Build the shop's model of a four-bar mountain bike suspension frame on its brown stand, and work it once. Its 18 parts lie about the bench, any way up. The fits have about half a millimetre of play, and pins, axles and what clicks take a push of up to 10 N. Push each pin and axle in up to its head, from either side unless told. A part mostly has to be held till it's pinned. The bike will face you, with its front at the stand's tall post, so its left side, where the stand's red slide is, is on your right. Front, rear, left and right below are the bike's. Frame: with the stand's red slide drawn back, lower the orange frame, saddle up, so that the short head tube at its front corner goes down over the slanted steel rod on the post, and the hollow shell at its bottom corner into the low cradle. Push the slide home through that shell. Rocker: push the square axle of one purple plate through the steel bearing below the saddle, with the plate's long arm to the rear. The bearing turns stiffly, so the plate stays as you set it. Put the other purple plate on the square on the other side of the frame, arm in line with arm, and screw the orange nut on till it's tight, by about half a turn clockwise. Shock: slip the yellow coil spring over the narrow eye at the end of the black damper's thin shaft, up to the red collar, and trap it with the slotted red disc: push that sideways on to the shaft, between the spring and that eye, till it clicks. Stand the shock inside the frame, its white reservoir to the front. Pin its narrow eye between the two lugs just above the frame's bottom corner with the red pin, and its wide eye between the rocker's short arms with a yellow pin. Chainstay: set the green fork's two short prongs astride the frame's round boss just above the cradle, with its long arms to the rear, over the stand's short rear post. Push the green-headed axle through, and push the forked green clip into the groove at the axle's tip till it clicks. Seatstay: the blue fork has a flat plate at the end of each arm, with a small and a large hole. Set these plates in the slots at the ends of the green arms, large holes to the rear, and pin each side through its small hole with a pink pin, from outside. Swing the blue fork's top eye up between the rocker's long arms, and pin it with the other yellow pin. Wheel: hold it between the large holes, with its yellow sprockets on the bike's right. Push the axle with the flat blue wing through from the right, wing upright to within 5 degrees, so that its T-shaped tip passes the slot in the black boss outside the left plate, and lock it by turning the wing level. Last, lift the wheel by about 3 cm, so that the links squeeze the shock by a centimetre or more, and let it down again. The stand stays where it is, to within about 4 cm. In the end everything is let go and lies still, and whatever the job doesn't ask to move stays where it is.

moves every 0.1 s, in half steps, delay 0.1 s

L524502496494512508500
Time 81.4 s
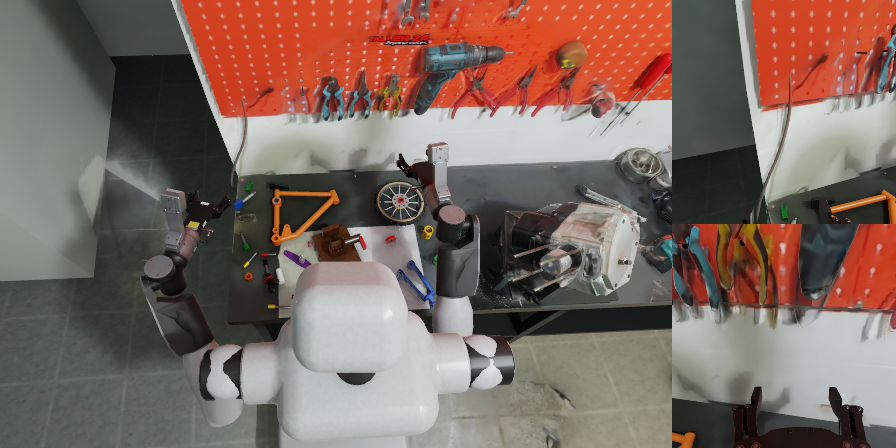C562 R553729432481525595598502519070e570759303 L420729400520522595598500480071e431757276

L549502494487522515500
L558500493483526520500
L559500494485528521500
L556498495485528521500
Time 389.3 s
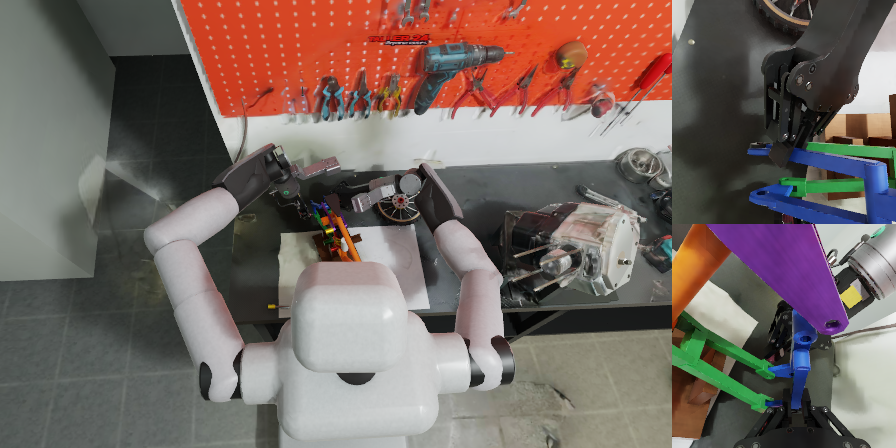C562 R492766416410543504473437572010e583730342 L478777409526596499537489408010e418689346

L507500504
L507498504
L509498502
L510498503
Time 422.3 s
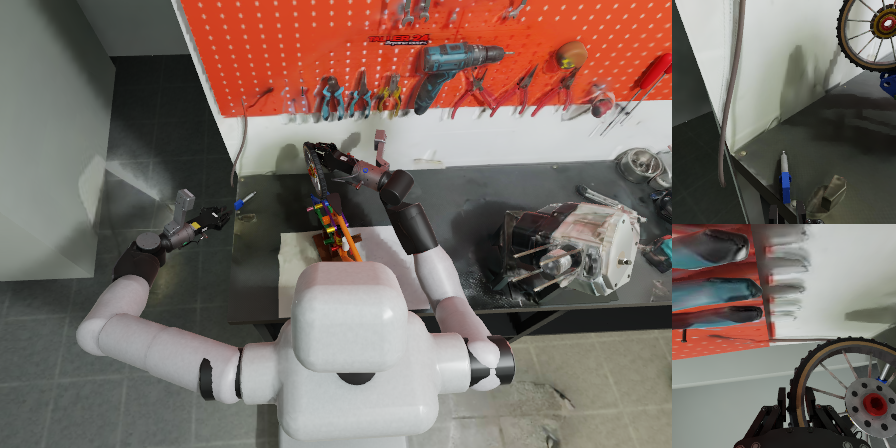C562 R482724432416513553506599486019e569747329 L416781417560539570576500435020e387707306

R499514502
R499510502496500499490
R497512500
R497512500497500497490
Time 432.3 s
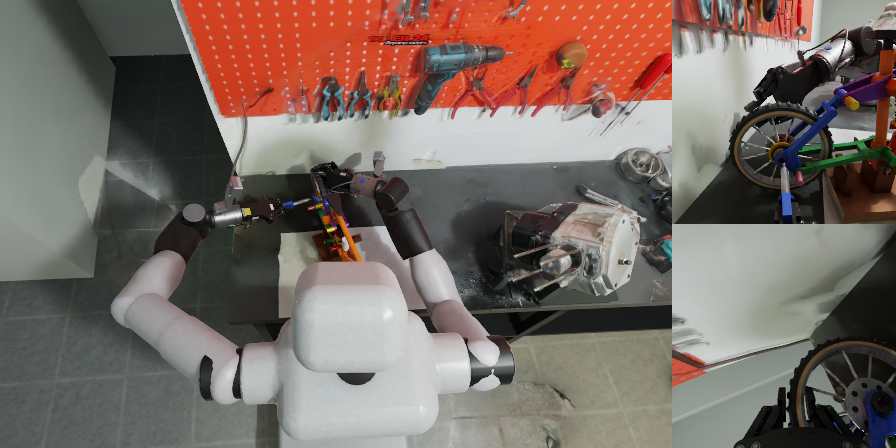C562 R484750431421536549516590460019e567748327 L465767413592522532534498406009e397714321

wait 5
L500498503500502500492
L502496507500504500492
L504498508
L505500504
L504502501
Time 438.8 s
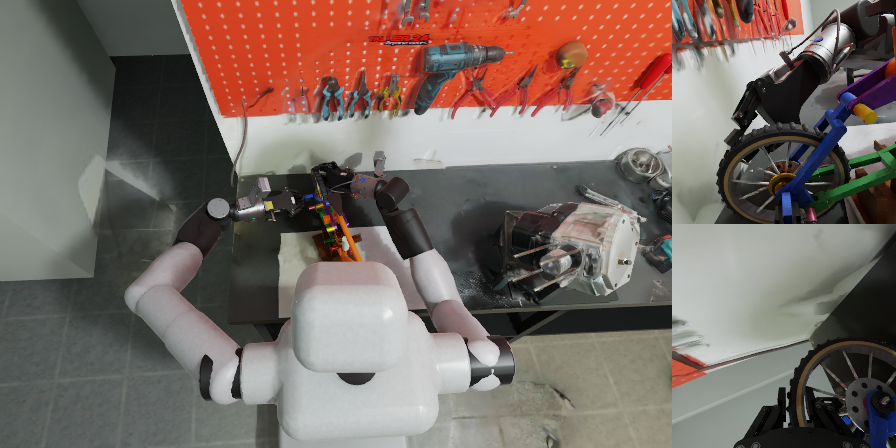C562 R485750432421536550516590460019e567748327 L480766419591522535531521407009e402715326

L503498500536498509492
L503498500534498510492
L503498500534498510492
L503498500534500510492e499516489
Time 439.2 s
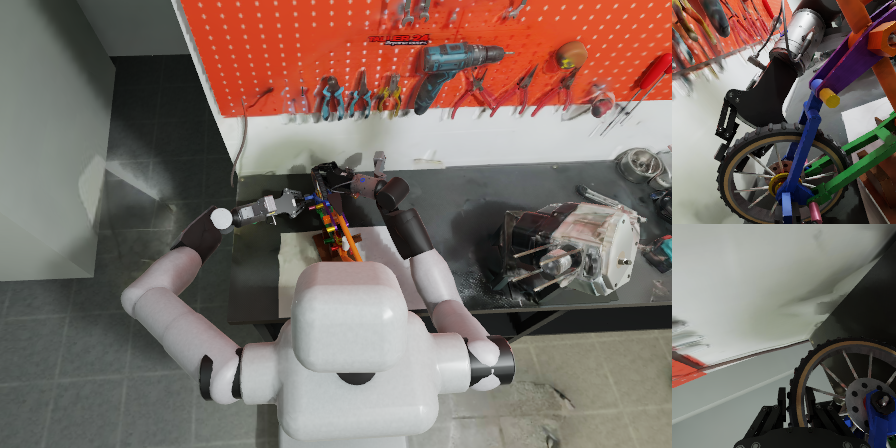C562 R485750432421536550516590460019e567748327 L480766419588519543528551419009e400716324

L503498500534500510492e500518487
L503498500535498508492
L503498500535498508492
L503498500534498510492
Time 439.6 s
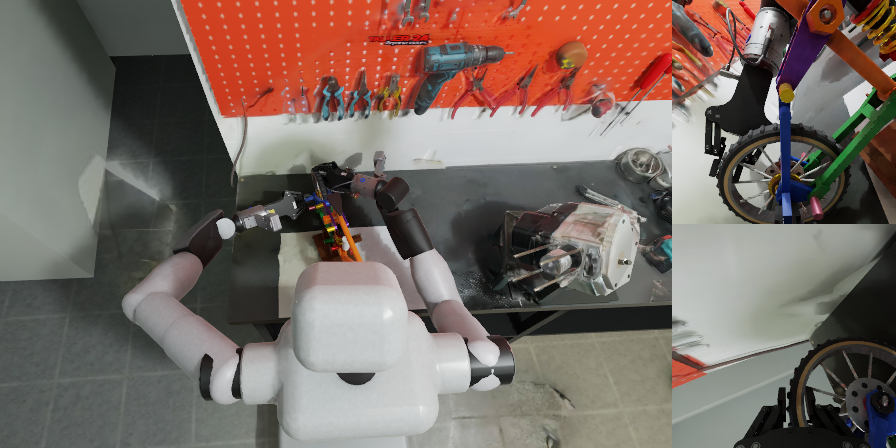C562 R485750432421536550516590460019e567748327 L480766419587514548524573436009e400718322

L503498500535498511492
L503498500536500509492
L503500500534500510492
L504500501534498510492
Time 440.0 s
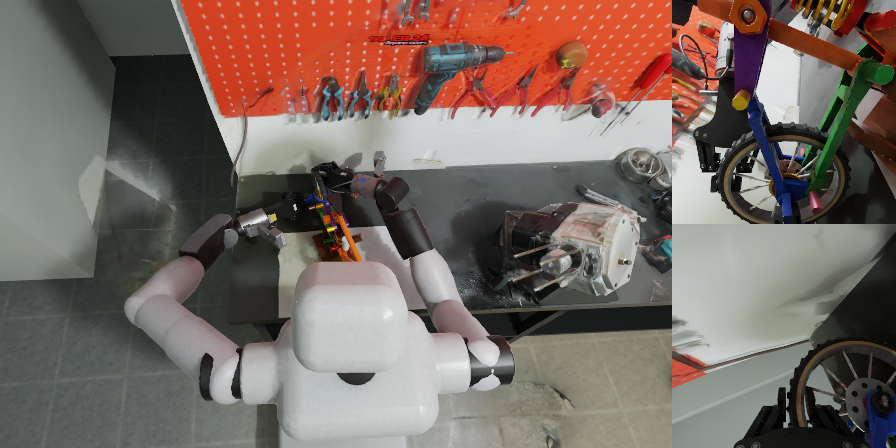C562 R485750432421536550516590460019e567748327 L480766419586508551517589458009e401721321

L504500501535498511492
L503500500534500510492
L503500500534500510492
L504500501535498511492e514522496
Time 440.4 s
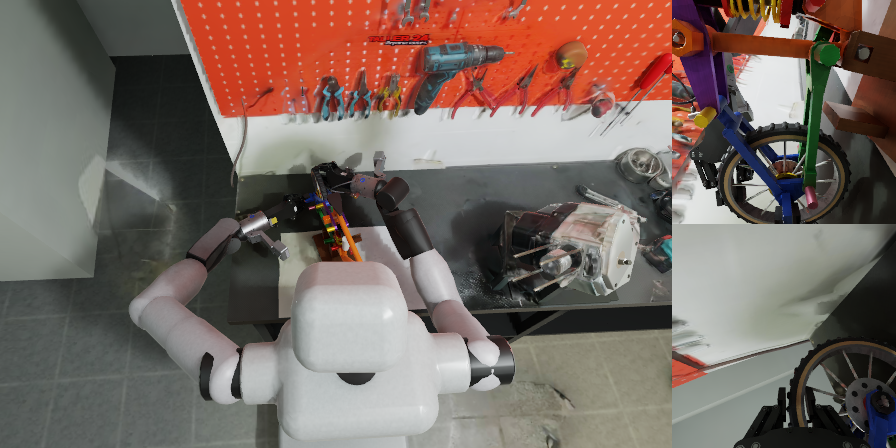C562 R485750432421536550516590460019e567748327 L480766419585502553510598481009e402723321

L504500501535498511492e515522497
L504500501520500504492
hold
hold
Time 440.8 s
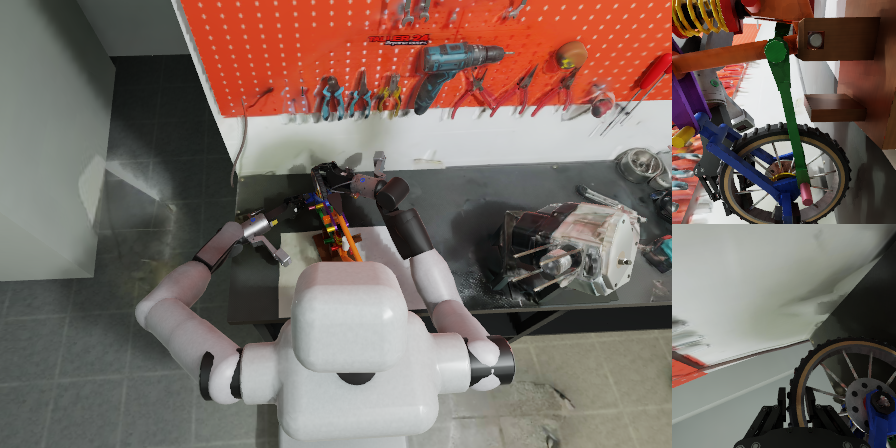C562 R485750432421536550516590460019e567748327 L480766419585496553504600500009e404726321

hold
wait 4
L503500500500500500514
L503500500500500500511
L503500500500500500508
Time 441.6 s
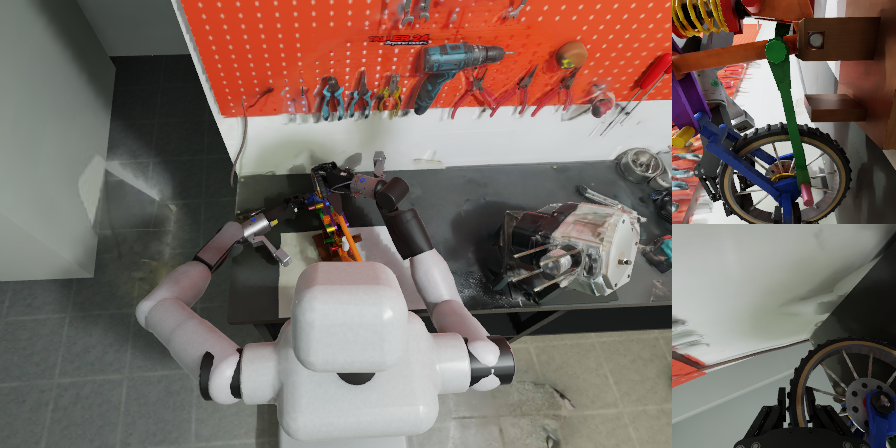C562 R484750431421536549516590460019e567748327 L481766419585496553505600500014e404726321

R506500502
R504500501
R504500501
R503500503 L482502490
R503500503 L468502482
R503500503 L463504479
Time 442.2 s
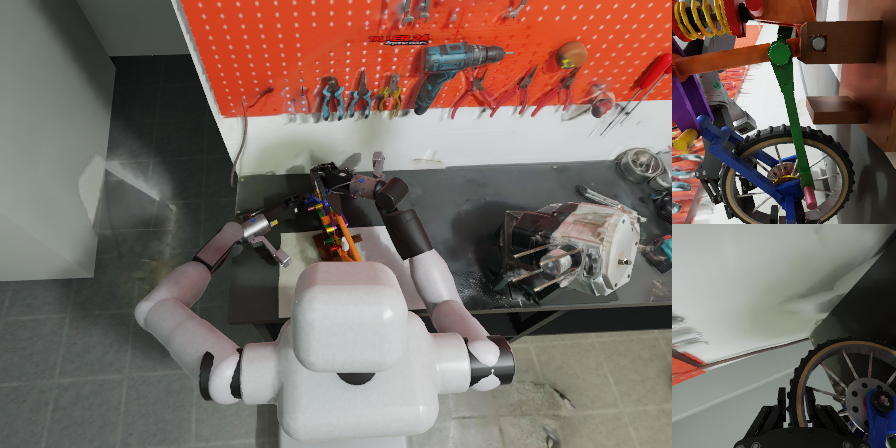C562 R484750431421536549516590460019e567749327 L478765417585496553505600500018e403725320

R503500503 L479504488
R503500503 L483504489
R504500501 L485504487
L482506488
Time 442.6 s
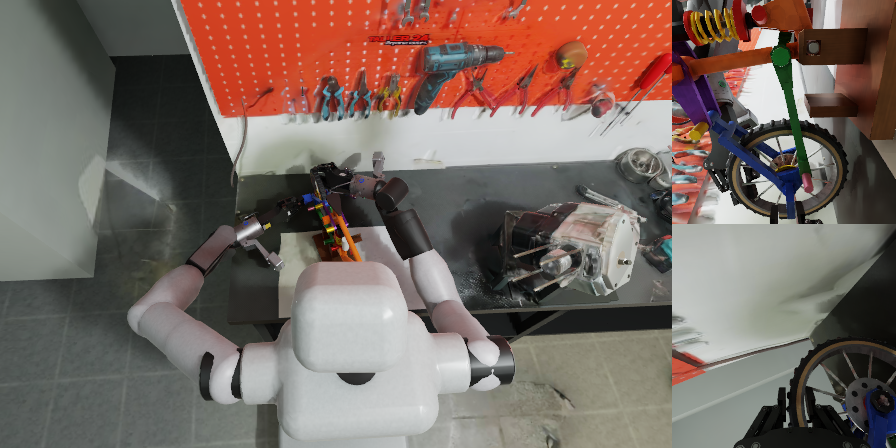C562 R484750431421536549516590460019e567749327 L474765415585496553505600500018e401724318

L485504487
L486504489
L486504489
L486504489
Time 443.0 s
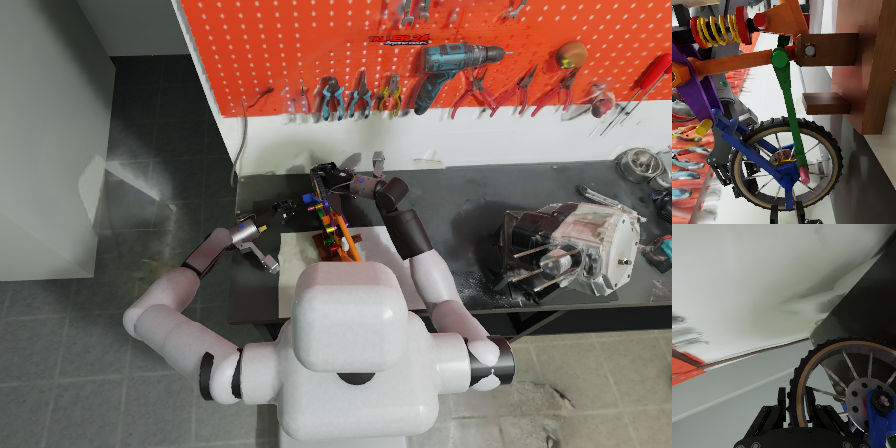C562 R484750431421536549516590460019e567749327 L472765414585496553505600500018e399724317

L489504491
L494504495
L498504496
L497504497
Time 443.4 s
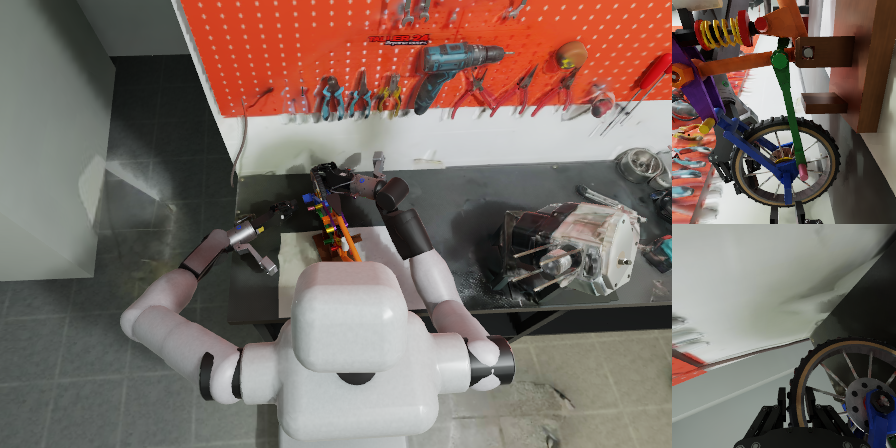C562 R484750431421536549516590460019e567748327 L470766413585496553505600500018e399723316

L497504497
L498504499
L498504499
L497504497
L498504499
hold
L498504499
L500502497
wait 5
R499494502
R499486502
R499480502
R497476503
R497474503
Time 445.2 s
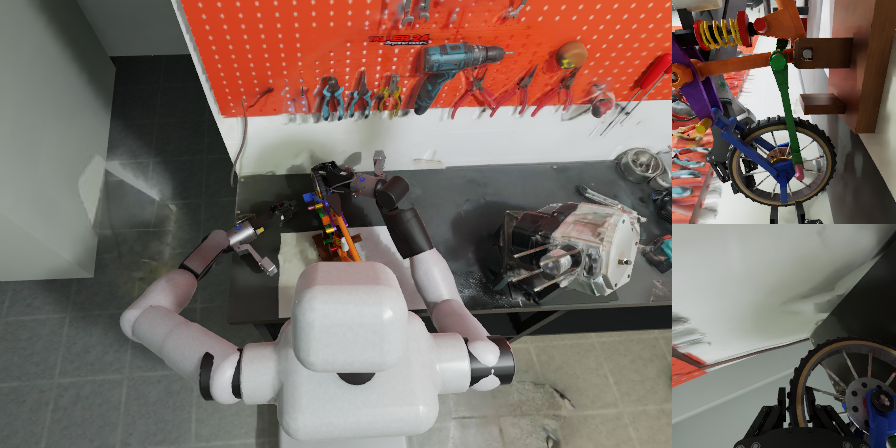C562 R484749431421537549517590459019e567748327 L470766412585496553505600500018e399723316

R496470505
R496468505
R497468503
R497466503
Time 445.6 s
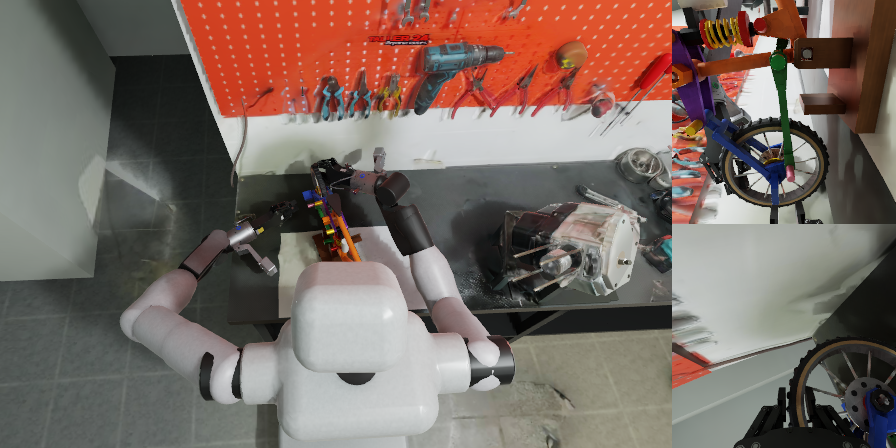C562 R484746432421538549517590459019e566747329 L470766412585496553505600500018e399723316

R496466505
R496474505
R497480503
R497484503
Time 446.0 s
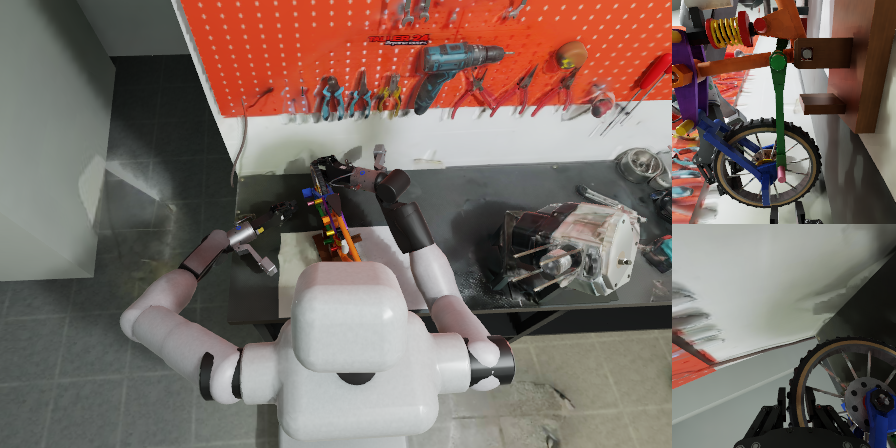C562 R484744432421538549518589459019e566746330 L470766412585496553505600500018e399723316

R497484503
R497484503
R497484503
R497484503
R499486502
R499490502
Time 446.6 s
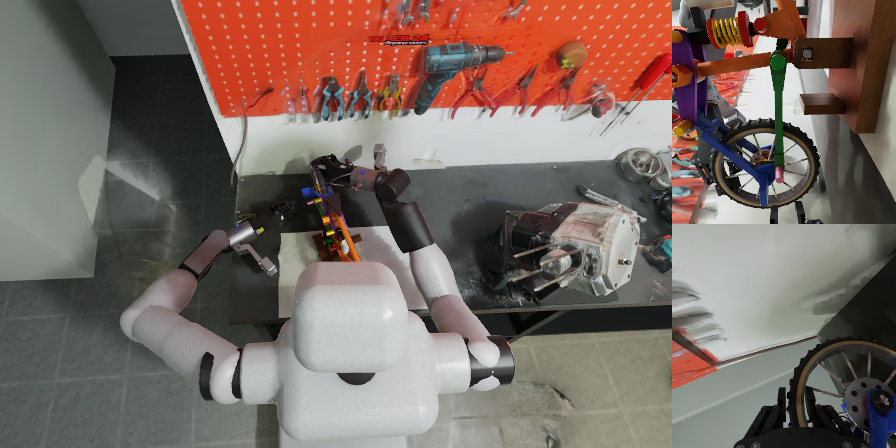C562 R484743432421537549517590459019e566746330 L470766412585496553505600500018e399723316

R499494502
R499494502
R499494502
R498502499
R498510499
R500518500
R501524498
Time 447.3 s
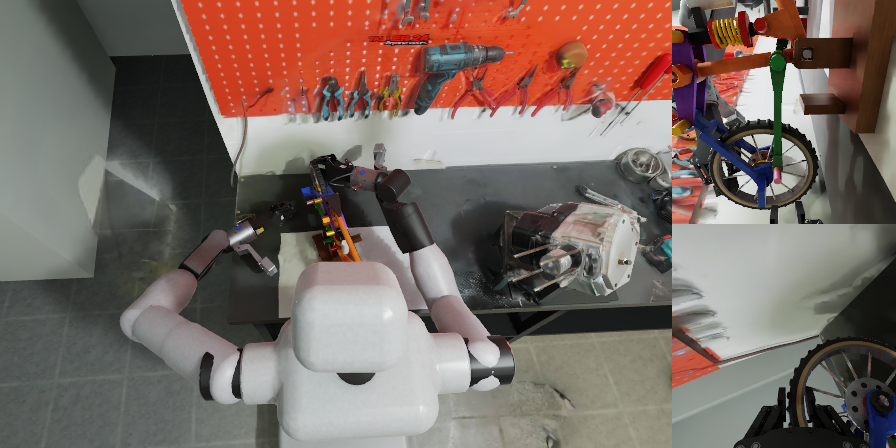C562 R484743432421536549516590460019e566747329 L470766412585496553505600500018e399723316

R503526497
R501528496
R501530496
R501530496
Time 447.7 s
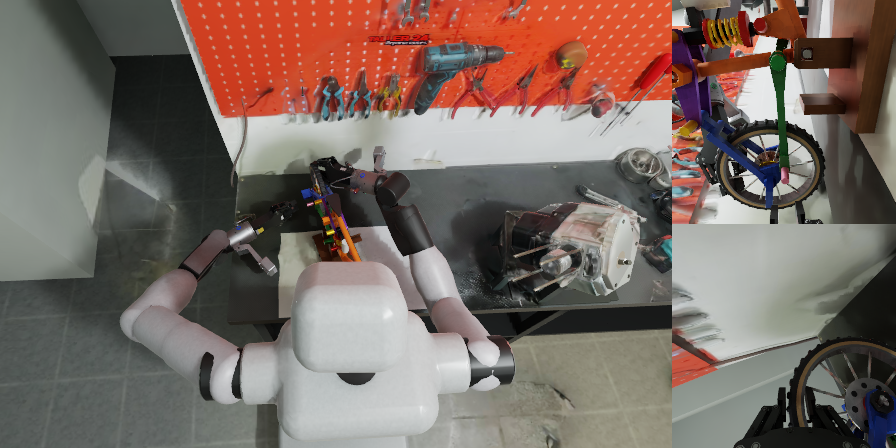C562 R484745432421535550516591461019e566748328 L470766412585496553505600500018e399723316

R501526496
R503526497
R501528496
R503528497
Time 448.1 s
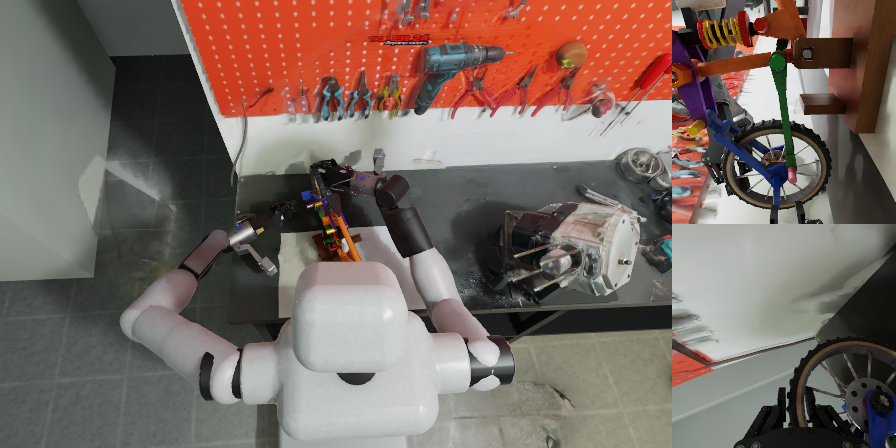C562 R484747432420535550515591461019e566748327 L470766412585496553505600500018e399723316

R501522496
R501518496
R501518496
R501516496
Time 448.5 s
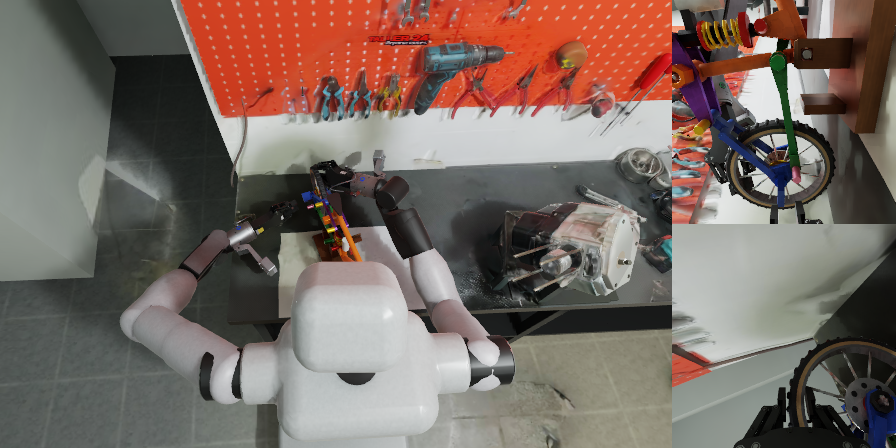C562 R484748432420535550515591461019e567748327 L470766412585496553505600500018e399723316

R501516496
R501516496
R501516496
R501516496
R501512498
R501510498
R501506498
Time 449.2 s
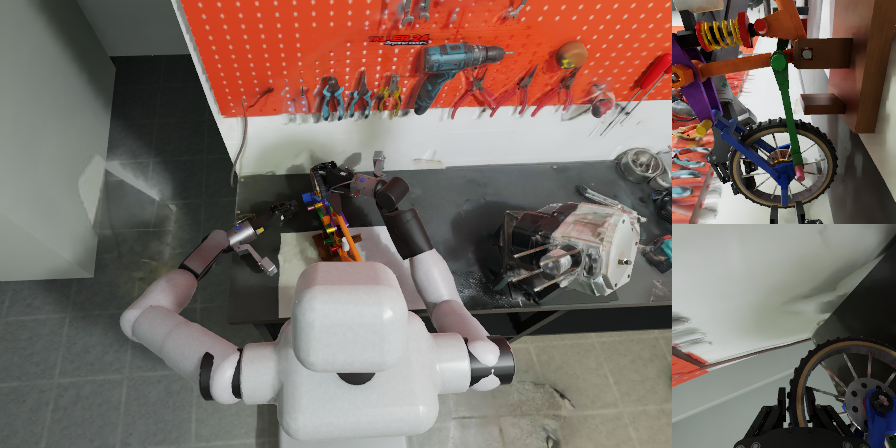C562 R484749431421535549516590460019e567748327 L470766412585496553505600500018e399723316

R501506498
R500504500
R500504500
R500504500
R498504499
R498504499
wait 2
R501502498498500499514
R501502498498500499511
R500502500500500500508
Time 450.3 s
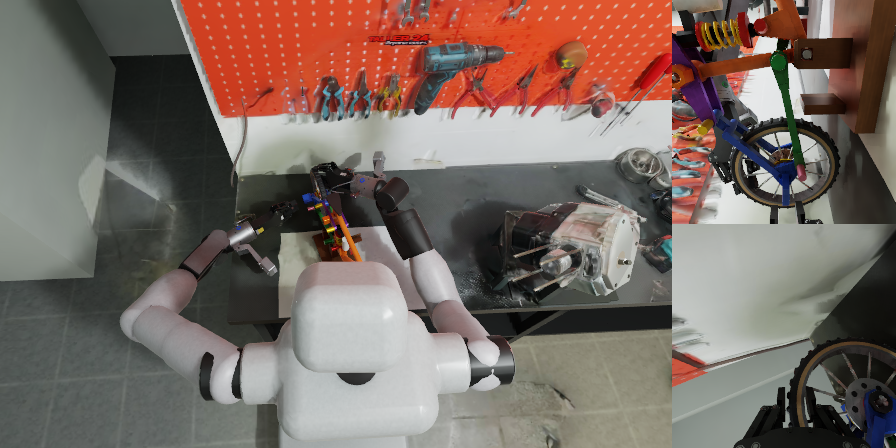C562 R484750431421536549516590460028e567748327 L470766412585496553505600500018e399723316

hold
hold
hold
R516496490
R528490482
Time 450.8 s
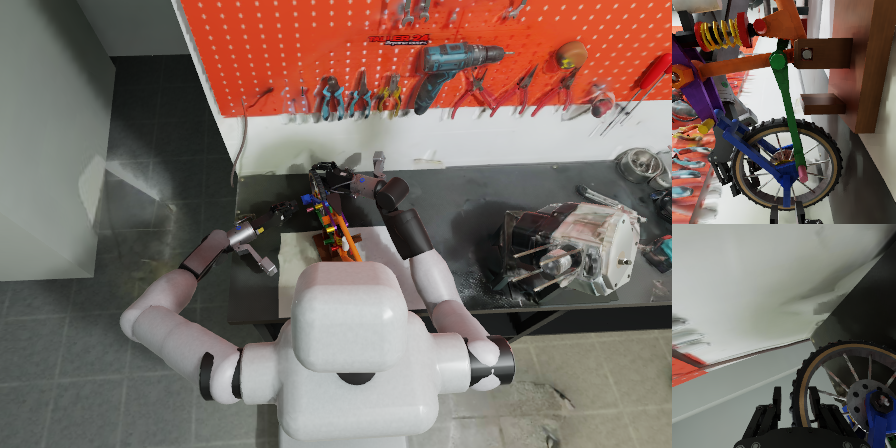C562 R485750431421536549516590460029e568749326 L470766412585496553505600500018e399723316

R532488483
R519494490
R515496491
R516496490
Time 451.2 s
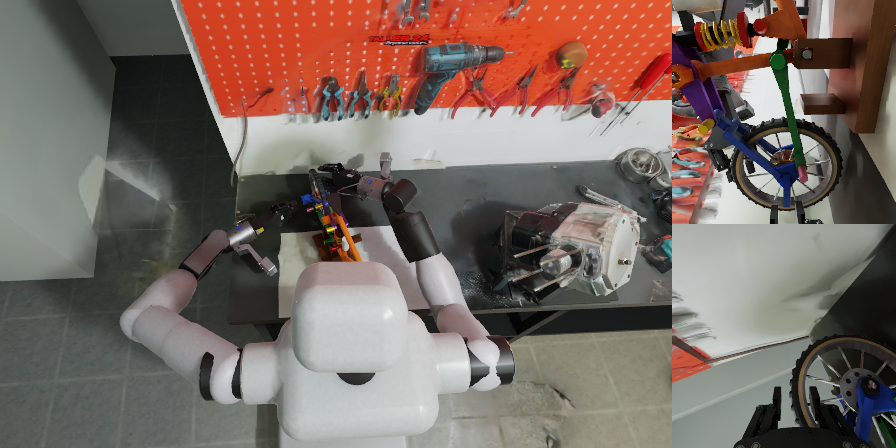C562 R489747428421536549516590461029e570750324 L470766412585496553505600500018e399723316

R518496491e493508489
R516496493e490508490
R509494492
R509494492
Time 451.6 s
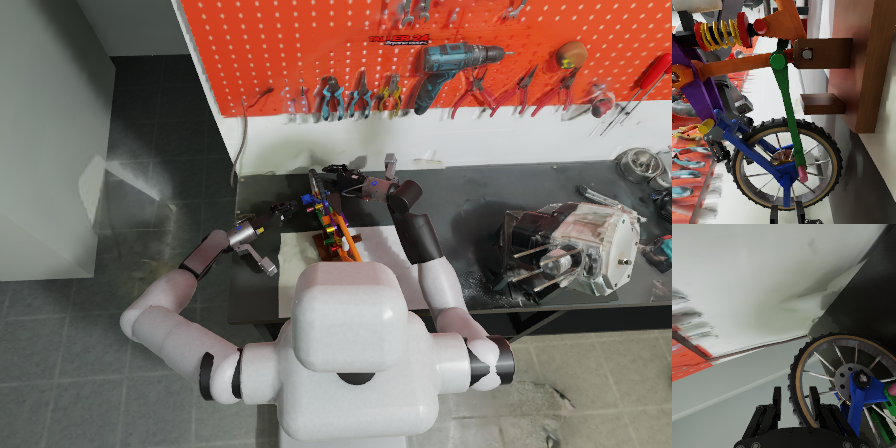C562 R492746427421536550516590460029e570751322 L470766412585496553505600500018e399723316

R510494490
R509498495
R504502498
R503502500e490502497
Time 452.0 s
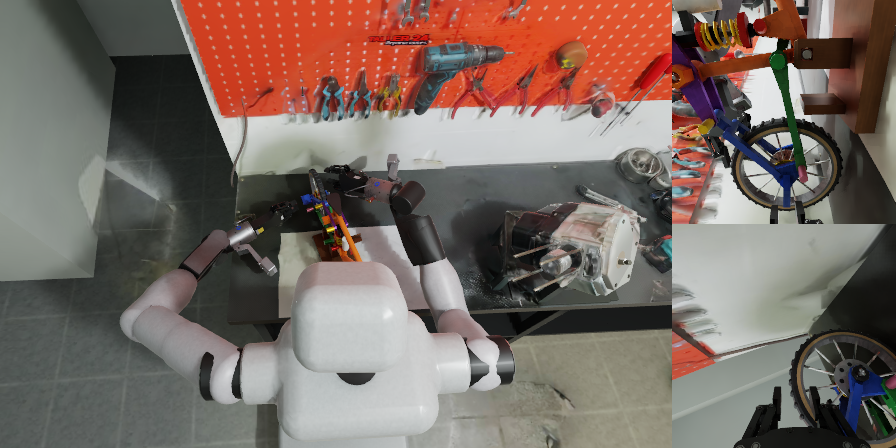C562 R493746426421536549516590460029e571751321 L470766412585496553505600500018e399723316

Re490502497
hold
hold
hold
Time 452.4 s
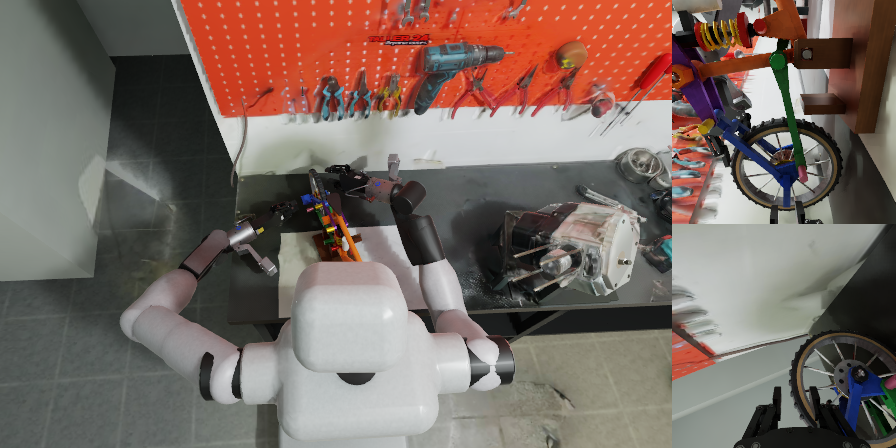C562 R494746426421536549516590460029e570752321 L470766412585496553505600500018e399723316

hold
hold
hold
hold
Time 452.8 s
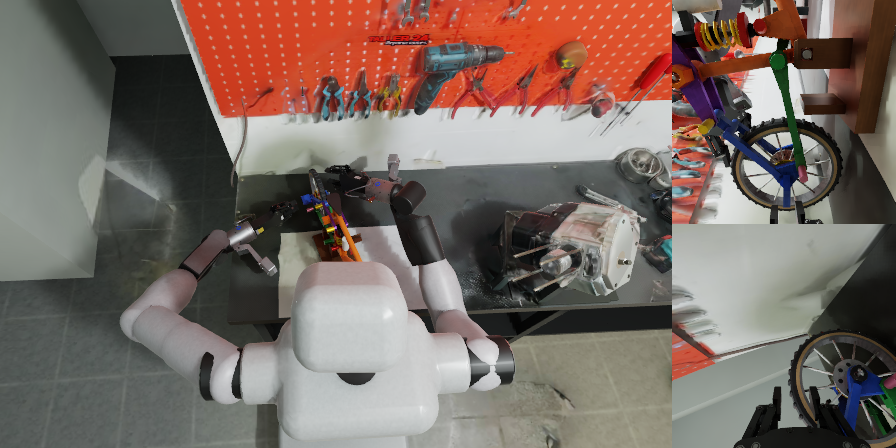C562 R494746426421536549516590460029e569752321 L470766412585496553505600500018e399723316

hold
hold
hold
hold
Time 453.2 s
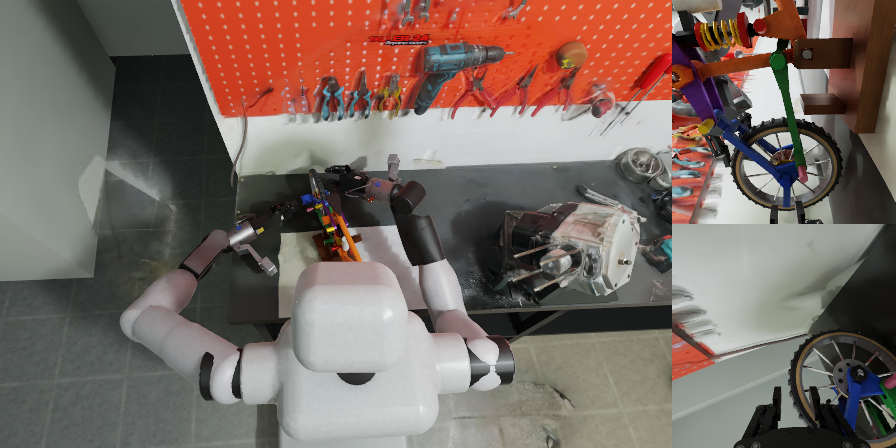C562 R494746426421536549516590460029e569752321 L470766412585496553505600500018e399723316

hold
hold
hold
hold
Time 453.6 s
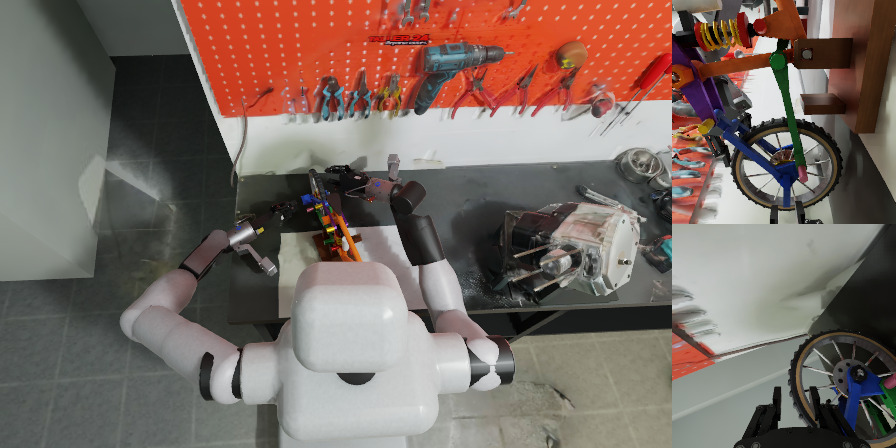C562 R494746426421536549516590460029e569752321 L470766412585496553505600500018e399723316

done
